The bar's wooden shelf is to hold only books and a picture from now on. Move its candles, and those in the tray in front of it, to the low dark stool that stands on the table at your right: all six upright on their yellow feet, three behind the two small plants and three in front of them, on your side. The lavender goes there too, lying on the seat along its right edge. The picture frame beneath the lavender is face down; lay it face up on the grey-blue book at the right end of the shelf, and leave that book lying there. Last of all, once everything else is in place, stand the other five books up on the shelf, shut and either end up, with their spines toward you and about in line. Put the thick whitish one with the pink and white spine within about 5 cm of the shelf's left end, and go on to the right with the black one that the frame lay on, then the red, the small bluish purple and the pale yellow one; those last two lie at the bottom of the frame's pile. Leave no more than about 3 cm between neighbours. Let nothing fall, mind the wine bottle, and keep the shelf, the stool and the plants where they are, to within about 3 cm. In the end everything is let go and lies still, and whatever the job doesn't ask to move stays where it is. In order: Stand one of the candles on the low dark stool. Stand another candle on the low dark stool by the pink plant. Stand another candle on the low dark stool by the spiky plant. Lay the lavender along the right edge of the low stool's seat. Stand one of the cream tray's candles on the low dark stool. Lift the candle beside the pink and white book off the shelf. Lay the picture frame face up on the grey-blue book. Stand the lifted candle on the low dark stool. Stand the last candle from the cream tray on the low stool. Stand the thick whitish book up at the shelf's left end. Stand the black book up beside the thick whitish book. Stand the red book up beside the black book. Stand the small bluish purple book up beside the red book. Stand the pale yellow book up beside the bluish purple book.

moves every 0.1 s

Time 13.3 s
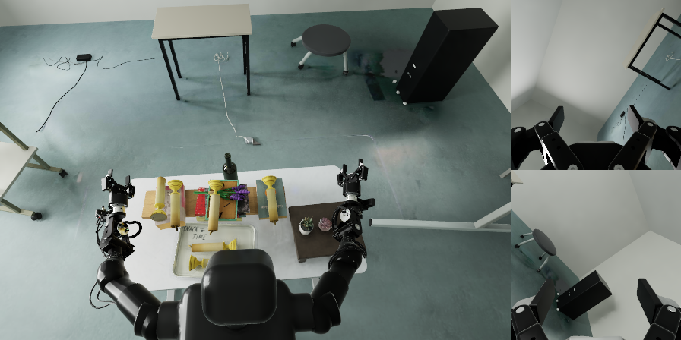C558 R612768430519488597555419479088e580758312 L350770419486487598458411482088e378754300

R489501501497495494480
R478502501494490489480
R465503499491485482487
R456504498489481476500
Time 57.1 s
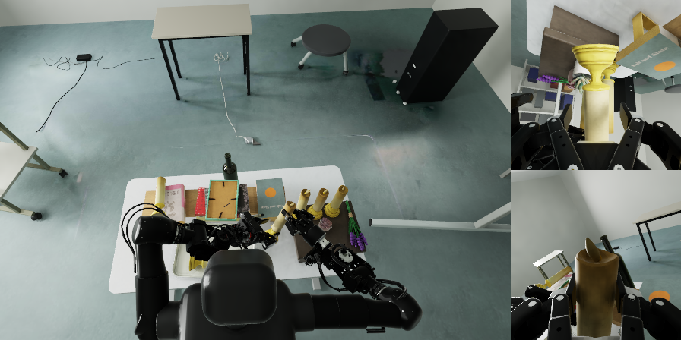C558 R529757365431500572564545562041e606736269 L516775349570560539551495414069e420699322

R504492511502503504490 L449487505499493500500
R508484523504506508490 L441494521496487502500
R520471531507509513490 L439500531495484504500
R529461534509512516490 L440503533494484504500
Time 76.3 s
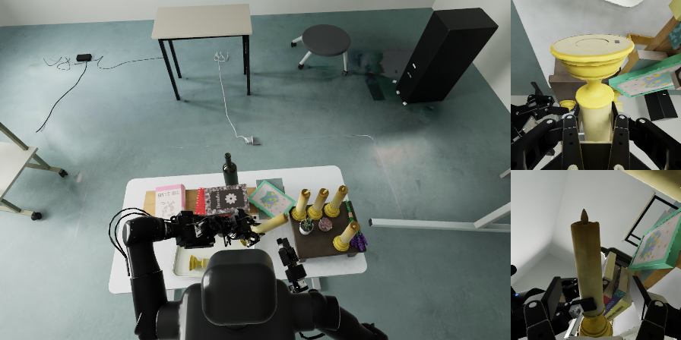C558 R525783346462481591536587533075e589768249 L506789352569569520522507403041e412708324

R494487509506501492500
R495493510503501497500
R497495506
R499497502
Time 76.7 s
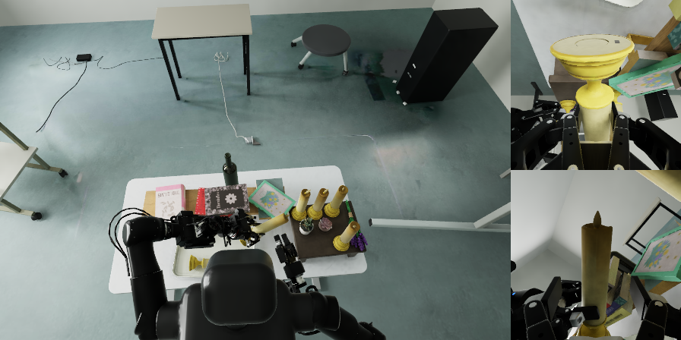C558 R524780348461480590541584536075e588770250 L506789352569569520522507403041e412708324

hold
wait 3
R496498512499499502500
R492497522498498505500
R491494527500499504500
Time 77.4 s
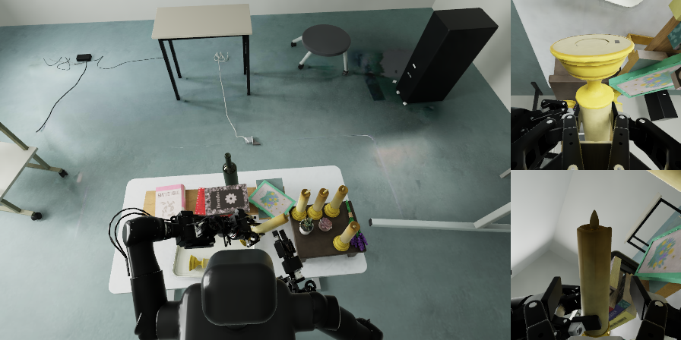C558 R521780354461480590538586535075e587772253 L506789352569569520522507403041e412708324

R490493526
R492494521
R494495515
R497498507500500500460
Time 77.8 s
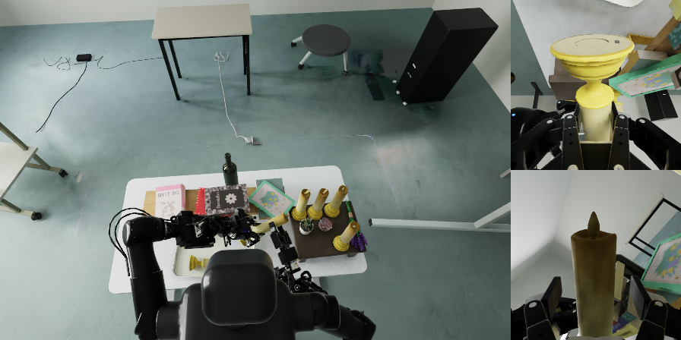C558 R518778361461480590537586536070e585776259 L506789352569569520522507403041e412708324

R499499502500500500460
R500500500500500500460
R500500500500500500460
R500500500500500500460
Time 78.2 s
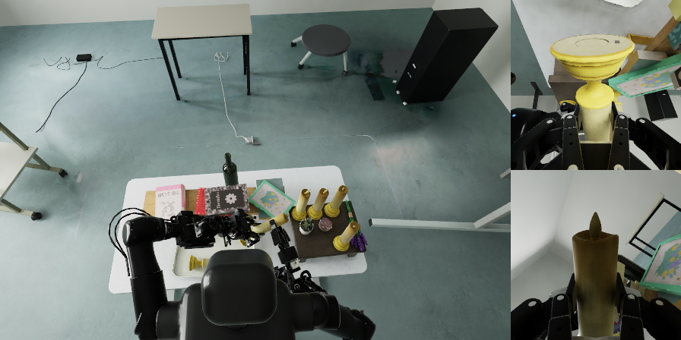C558 R518778361461479590537586536041e584776259 L506789352569569520522507403041e412708324

R500500500500500500460
R500500500500500500460 L501500500499500500530
L501500500499500500530
L500500500500500500526
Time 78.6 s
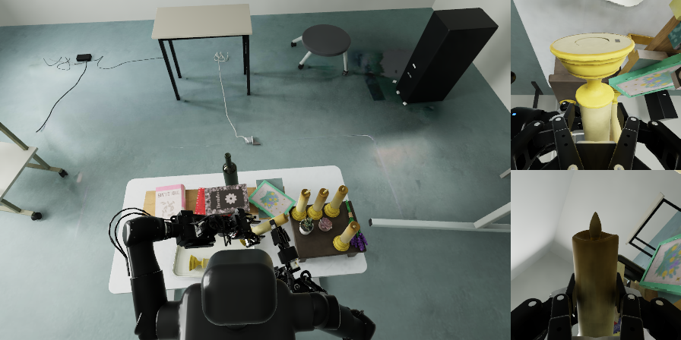C558 R518778361461480590537586536041e584776259 L507789352569569520522506403065e412708324

L500500499500500500508
L494490498
L489480497500499502500
L486473498500498503500
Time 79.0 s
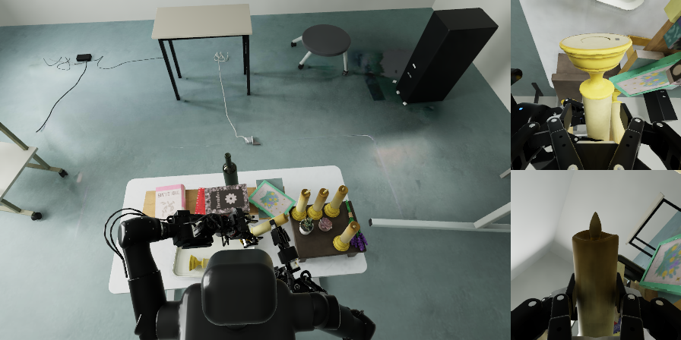C558 R518778361461480590537586536041e585776259 L504785350568571520522506403069e409704322

L487472497
R511497494502503495490 L490478499500499501500
R522494488504506489490 L493485499
R537493479505510481490 L497492500
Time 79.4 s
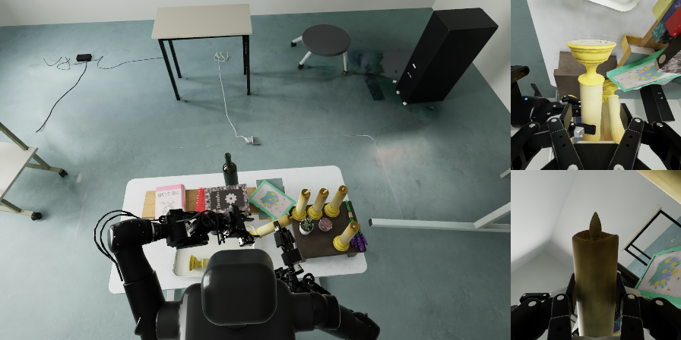C558 R525775358465479591549579537041e587772255 L500778349566572520523506403069e406699318

R548492473506513476490 L499497500
R553492470504514472490e516457459
R554494470502514469490e511452457
R556497471498514469490
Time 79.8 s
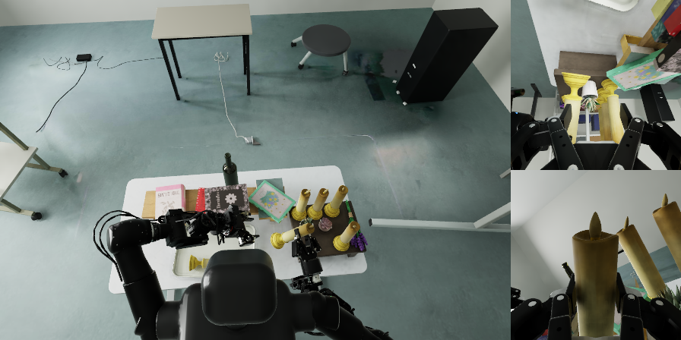C558 R548769348476483596583548529041e594755242 L500777349566572520523506403069e405699318

R557498473495514469490
R553501484492512472490
R550506495490511476490
R538507507492508482490e499481495
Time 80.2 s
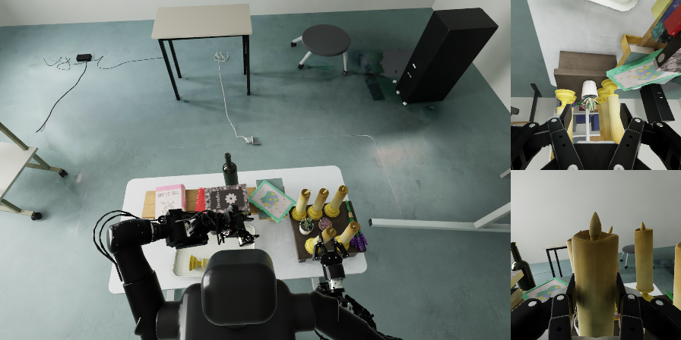C558 R570768344490497599598514510041e597736237 L500777349566572520523506403069e405699318

R527508515494506487490e498501496
R520505513497505493490
R511503510499503496490
R504502506
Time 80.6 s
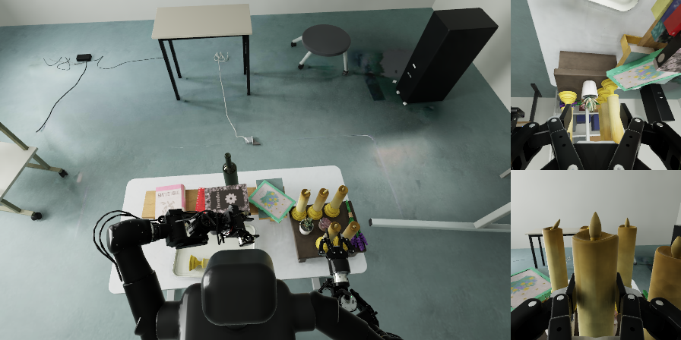C558 R577770349496503600600504504041e597737236 L500777349567572520523506403069e405699318

R501500502
hold
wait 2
R501508501
R501514501
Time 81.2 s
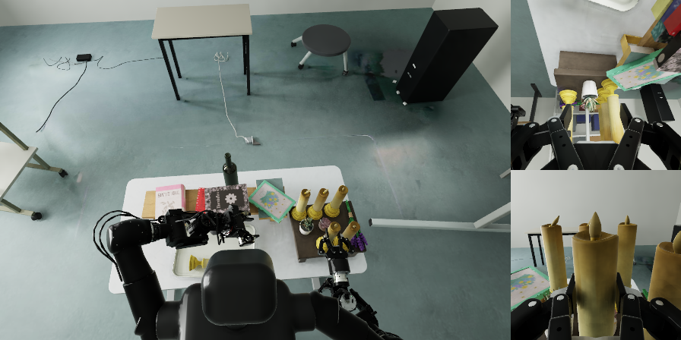C558 R577773349496503600600504504041e597739237 L500777349567572520523506403069e405699318

R501512502
R500510501
R500505501501500500522
R500502500500500500522
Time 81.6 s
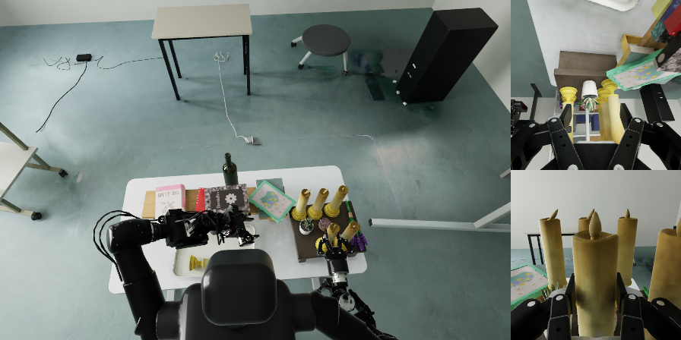C558 R577776349496502600600504504050e596743237 L500777349567572520523506403069e405699318

R500502500500500500520
R500501500500500500505e497503497
hold
hold
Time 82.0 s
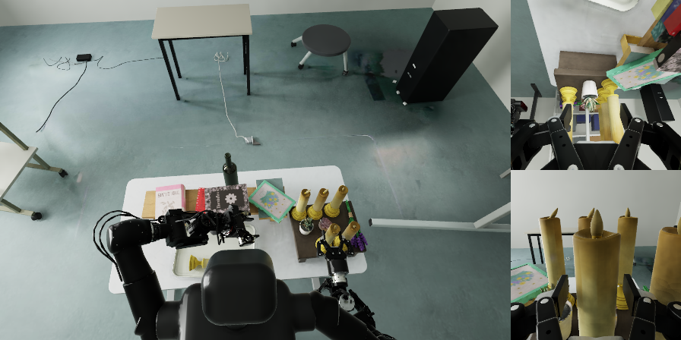C558 R577776349496502600600504504062e595743235 L500777349567572520523506403069e404699318

hold
hold
R500500488 L493503502497495494507
R500500476 L486506505495490488507
R497504468499499499500 L473513508491482481505
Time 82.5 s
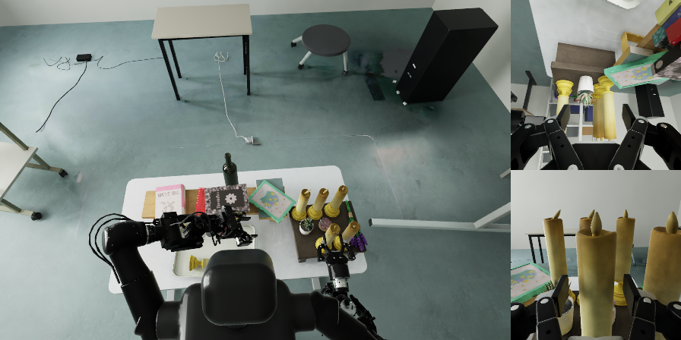C558 R577775343495501600600503505062e594740233 L497778351573563524533498406075e399704317

R494506467 L466516509488477476500
R474513476496494498506 L458521510486474475500
R454519486494489496506 L456521511487473474500
R446520504495487493500e490525495 L453523511488472475500
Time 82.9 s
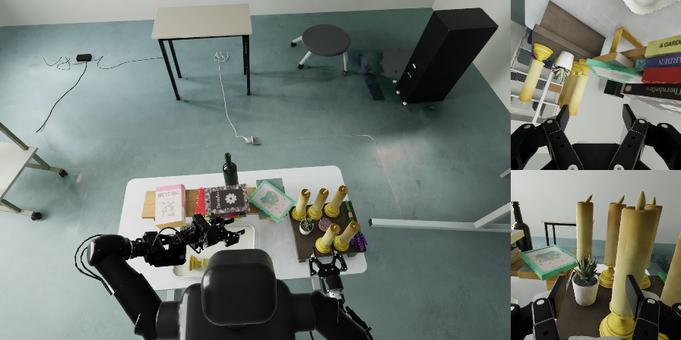C558 R563782335484509598599498516067e590740228 L483783356581538545557467425076e383720312

R447519519496487491500e494537505 L451525510488472475500
R449513533499487489500 L450526509489472477500
R451509540500486487500 L448528509490471479500e479550469
R451505543501487485500 L449526508492473479500e476561451
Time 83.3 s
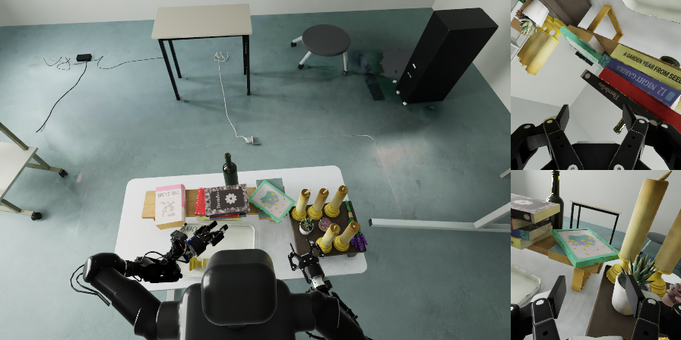C558 R542791347468519593592481535068e589756236 L464788361568517571564438454076e374739300

R449503542502487484500 L446530505492474481500
R446501539504487483500 L438536502492471479500
R445502537505487480500 L436536501493470476500e505560425
R441503531507487479500 L436538498494470472500e516553432
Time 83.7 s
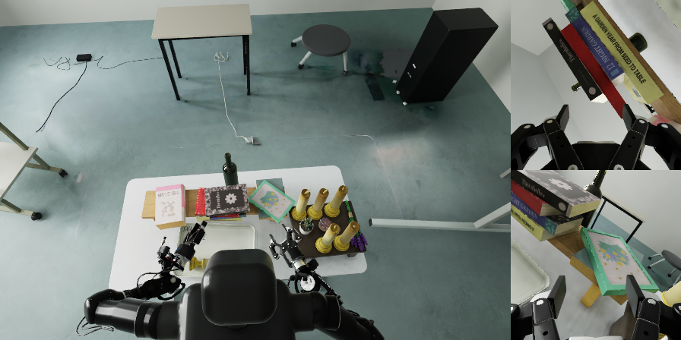C558 R519795360458528587574455550068e586773255 L440796366539502592552417480076e373762276

R439502527509487478500 L440539495494472471500
R437506520510486477500 L449530496496475472500
R436507515513485476500 L455525497498477474500
R437510507516483475500 L465520498499482478500e532526468
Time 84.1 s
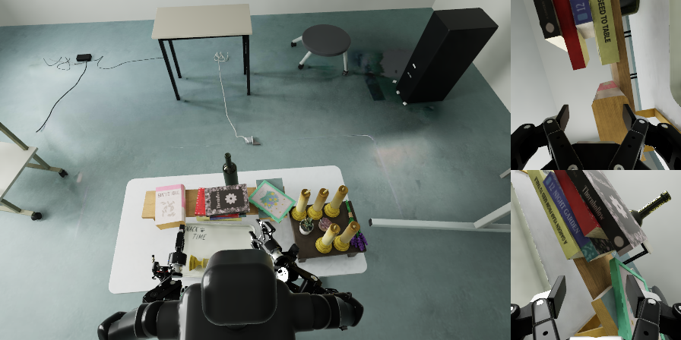C558 R493800365451530582541426552068e578782276 L418805366504496600520402495076e382775261

R437511501518481475500 L474516498499486481500e530522472
R443513495520481475500 L483514496498490486500
R447513492521480476500 L490510497499493491500
R453515488522479477500 L495504499499497496500
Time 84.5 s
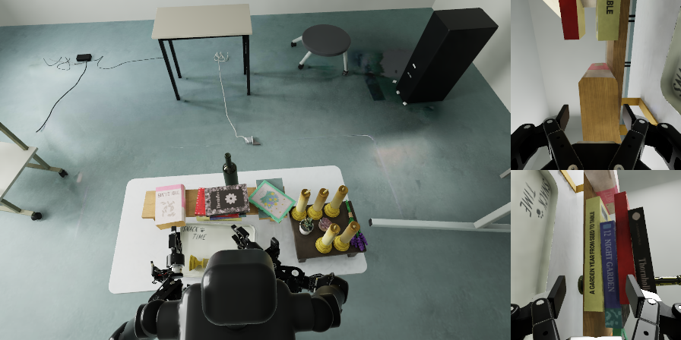C558 R469806361438527574497405532068e570782292 L411809365491497600503400497076e390780254

R458514486523479478500 L499502499e513506488
R465517484523479479500 Le515506486
R469516484523478480500e487494520 L501505497
R475516484523477481500e491492519 L502503498
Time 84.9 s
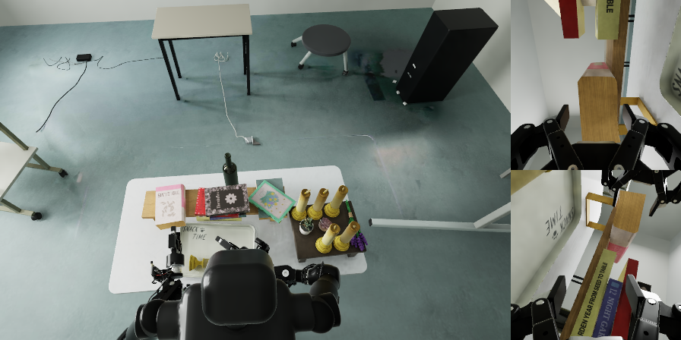C558 R455814351424524560465407492068e565779302 L411809365491497600502400498076e394782251

R479517483523476481500
R485516485523475482500 Le515506490
R488514486523475483500 Le518507488
R494515488523475484500 L501504498
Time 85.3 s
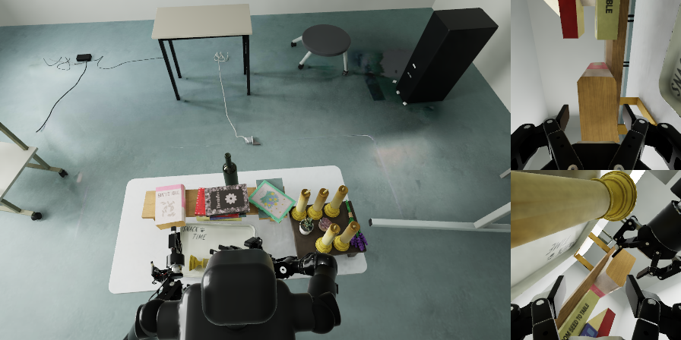C558 R449822342412528538455427448068e562772311 L411809365490498600502400498076e397783248

R496514488522473484500
R503513490522473484500
R506510490522473485500 Le512504493
R513508492520474485500 Le513504493
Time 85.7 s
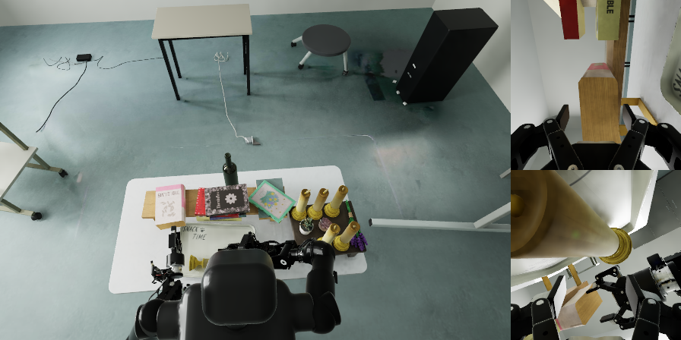C558 R451829334409540511471457414068e559763320 L411809365491497600503400498076e399783248

R518506494518475486500 L500502498
R521504498515479489500
R520504499512484491500
R514504500508489493500
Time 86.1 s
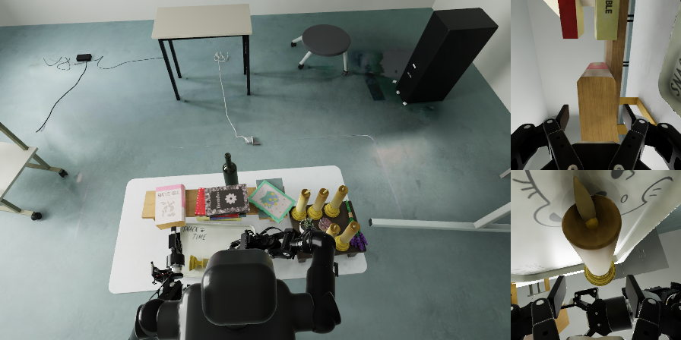C558 R460832331415553495492478403068e558754325 L411809365490498600503400498076e400784247

R508503500505493495500
R503501501503497498500
R501500501
hold
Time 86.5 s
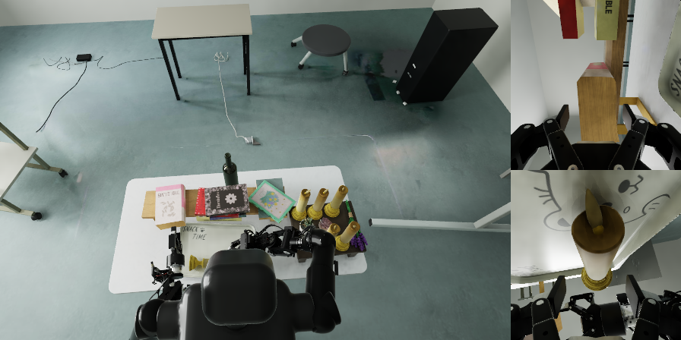C558 R461833331417556493496481402068e557752326 L411809365490498600503400498076e400784247

hold
R495508499
R490515498
R487519495
R487519495
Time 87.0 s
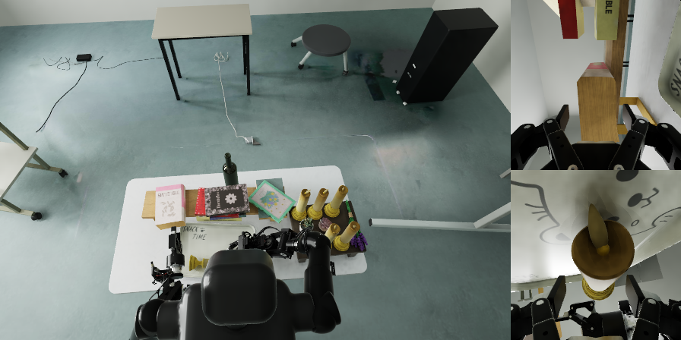C558 R458839331417556494495482402068e554756325 L411809365491498600503400498076e400784247

R490515495
R492511496
R495505498500499500460
R498502499500499500460
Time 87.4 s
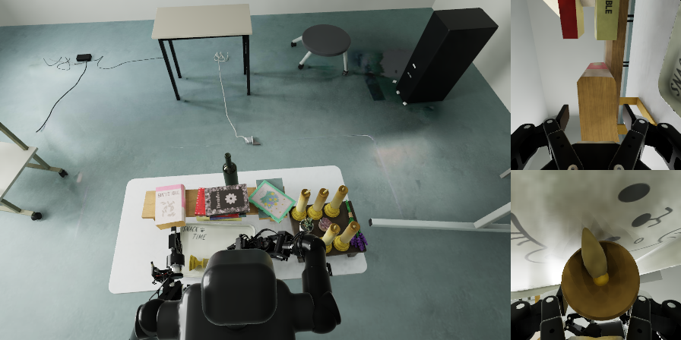C558 R456842330417556493496481402048e550760324 L411809365491498600503400498076e400784247

R499500500500500500460e503505497
R499500500501500500460e503505497
R500501500500500500460
R500500500500500500460
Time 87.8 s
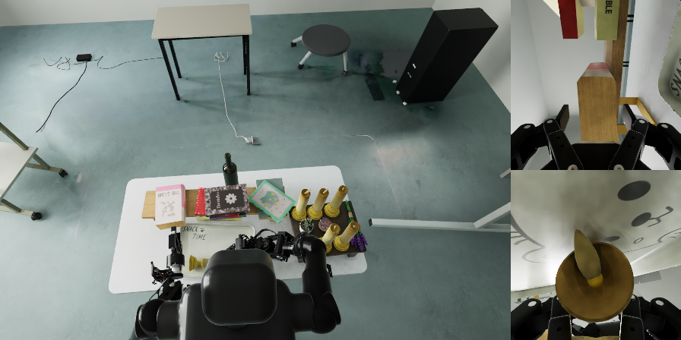C558 R456842329417556492497482402041e551761323 L411809365491498600503400498076e400784247

hold
hold
hold
hold
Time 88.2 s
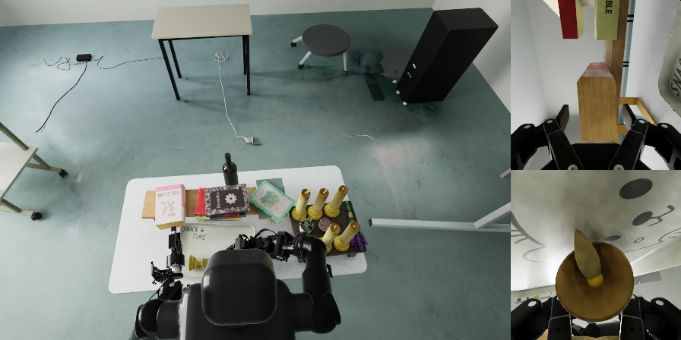C558 R456842329417556493497482402041e551760323 L411809365491498600503400498076e400784247

hold
R500489500
R500478500
R506469507505498494490
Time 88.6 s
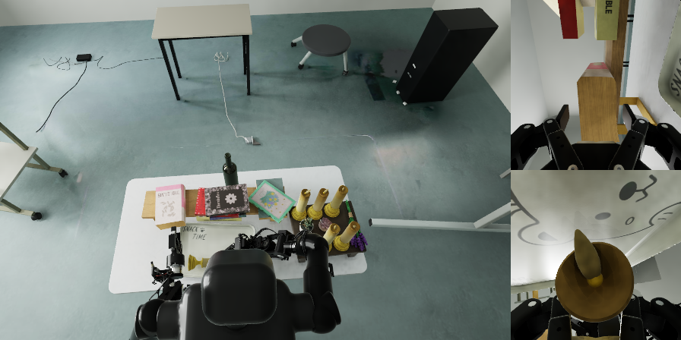C558 R456838329419558493497482402041e553756325 L411809365491498600503400498076e400784247

R514469513509495486490
R521465519516492479490
R526464522520491474490
R531464520522489473490
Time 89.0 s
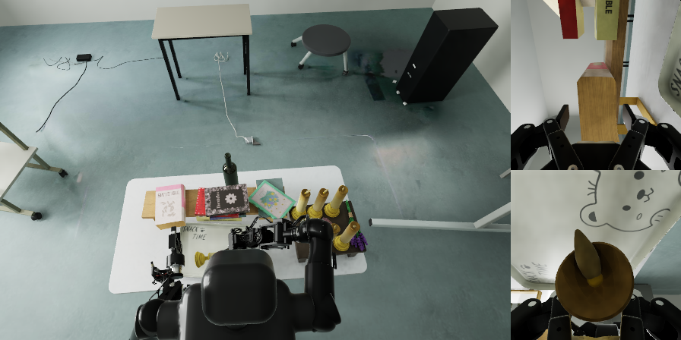C558 R467827336443582501505505400041e552735331 L411809365491498600503400498076e400784247

R534466519523488473490
R541469518522488472490
R546470518522488472490e485452494
R549471517520488474490e486455490
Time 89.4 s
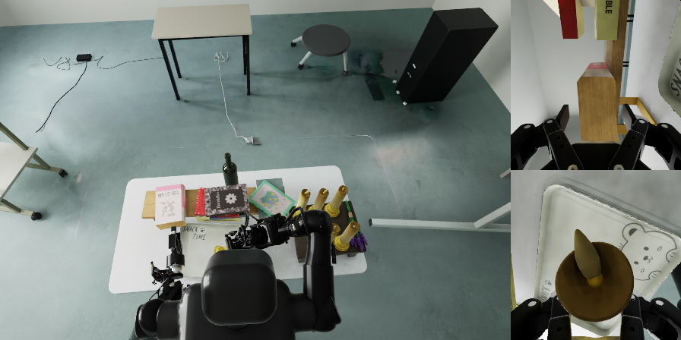C558 R487816344477595523528529408041e547713330 L411809365491498600503400498076e400784247

R552473515517488475490
R552470515514490476490
R551468513511492478490
R550464509509494480490e487453472
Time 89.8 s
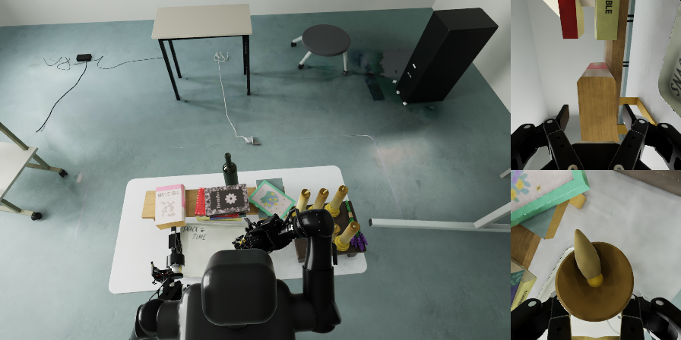C558 R510804350505592539550531419041e543697323 L411809365491498600503400498076e400784247

R550461505507496481490e487453467
R547456501506497483490
R544456496505499484490
R544458489503502485490e493465457
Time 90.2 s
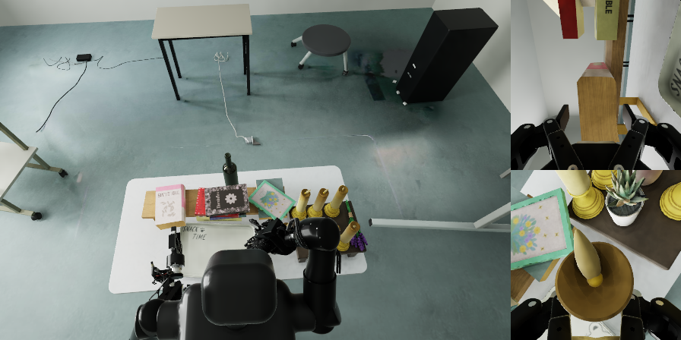C558 R531788349526586544558523422041e540681309 L411809365491498600503400498076e400784247

R545459485502503486490e492468454
R546469484500505487490
R546481483498506488490
R540494489496506491490
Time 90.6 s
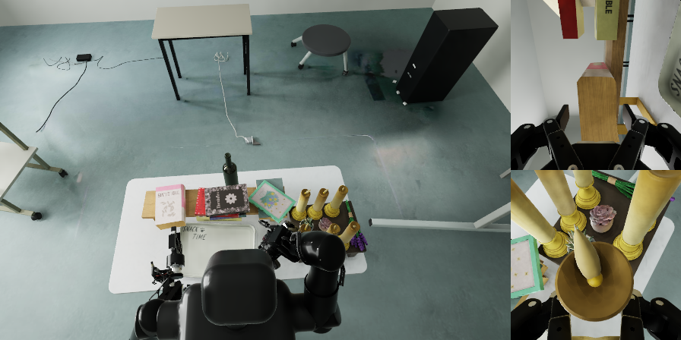C558 R550777342545580540555511417041e539673298 L411809365491498600503400498076e400784247

R533502496496506493490e491501500
R523505500497505495490e488503504
R514504502498503496490
R506502502
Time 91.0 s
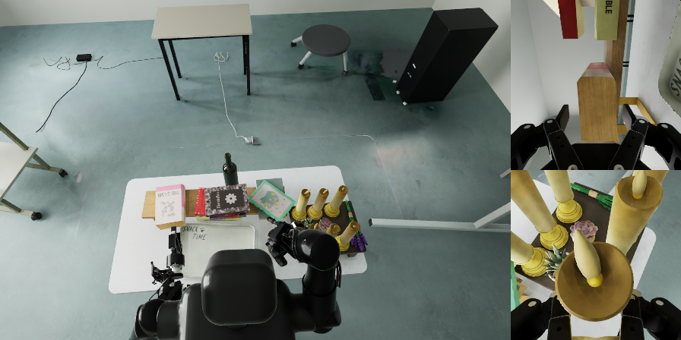C558 R559779342552578534551504414041e537674299 L411809365491498600503400498076e400784247

R502501501
hold
hold
R500507500
R500513500
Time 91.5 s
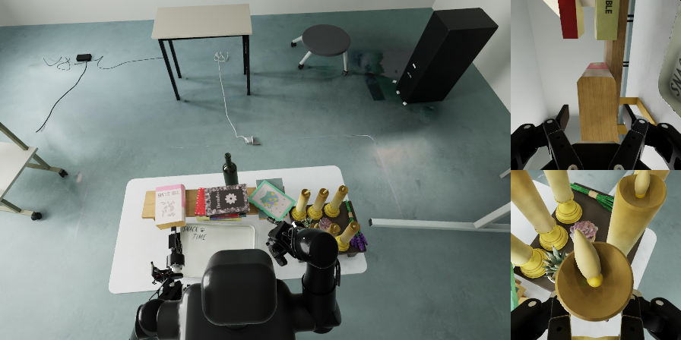C558 R559780343552578535550505414041e536675301 L411809365491498600503400498076e400784247

R500515499
R500512498
R500507499499500500522
R499503499499500500522
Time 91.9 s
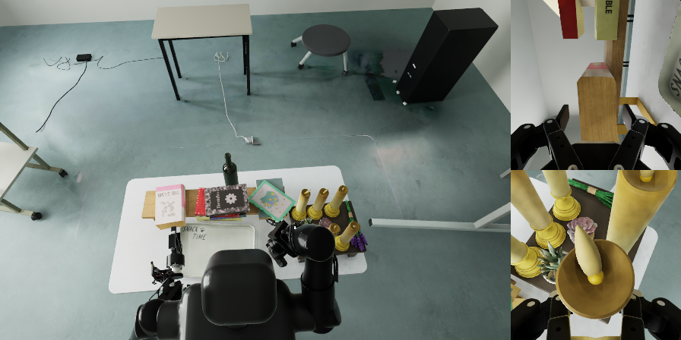C558 R559784343553578534550504414050e535677304 L411809365491498600503400498076e400784247

R499503499499499500519e494500499
R500501500500500500505e494499498
hold
hold
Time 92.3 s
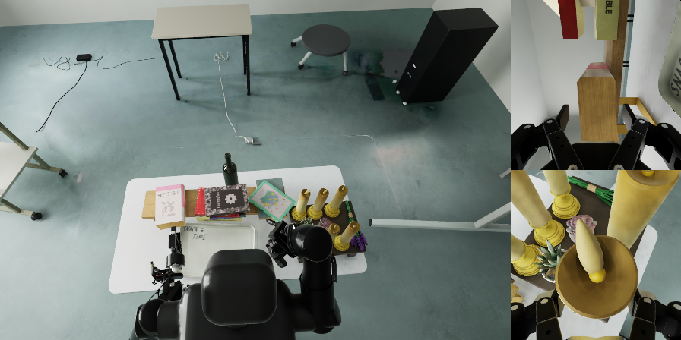C558 R559784342553578534550503414062e534677303 L411809365491498600503400498076e400784247

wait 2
R490495495 L498500510
R480490489 L497501519
R474487491500498503500 L497499524
R473487494500498505500 L498498523
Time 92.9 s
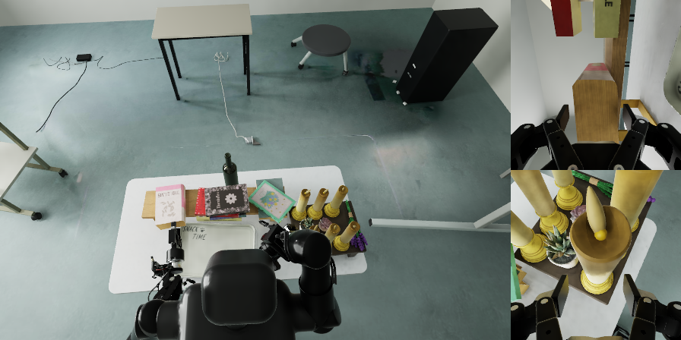C558 R551781339550580534551504414062e533675300 L410810372491498600503400498076e400785252

R467496516502496515495 L498498519
R462506538504492524495 L499499514
R464512548505491526493 L500500507501499500495
R466515550504492525493 L500499503501499500495
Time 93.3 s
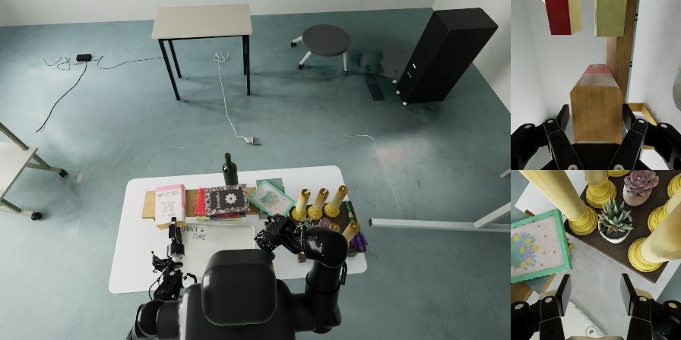C558 R535784354519589543558525422055e543676302 L409809376490497599503400497074e401786256

R468517551504493523493 L499500501500499500493
R470518552505493522493 L499500501500500500493
R470520551506493522493 L499499500500500500493
R470520551507494523493 L499499500500500500493
